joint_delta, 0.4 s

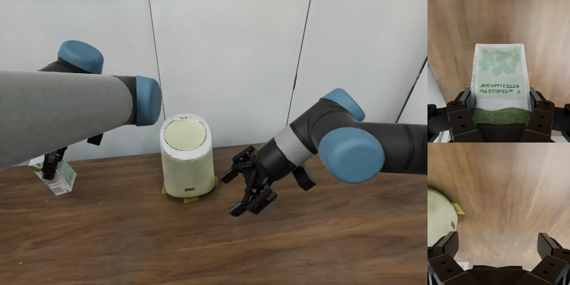R joints -193 -88 126 -115 -46 71, 441 -40 90, 0 71 -70, -100 0 0, 85. L joints -195 -74 101 -110 -63 73, 580 351 105, 0 48 -88, -100 0 0, 56. Camera 41 51 569, 77 -11 -63, -15 -99 0

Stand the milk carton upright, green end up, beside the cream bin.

R500500500500500500501 L463539514524613427501
